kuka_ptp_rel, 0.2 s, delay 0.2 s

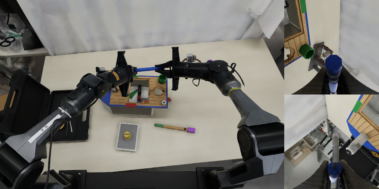R joints 2 100 -71 77 54 27, 407 -84 279, 38 83 -41, -71 -3 -71, 13. L joints -34 93 -77 -4 25 -112, 391 21 291, 63 -48 -61, 71 3 71, 13. Camera 0 -11 866, 45 0 -90, -3 -100 -1

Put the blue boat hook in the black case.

R: GRIP(30.1)
L: PTP_REL {A1 0.02, A2 0.00, A3 0.00, A4 -0.11, A5 0.00, A6 0.14}
L: GRIP(0.0)
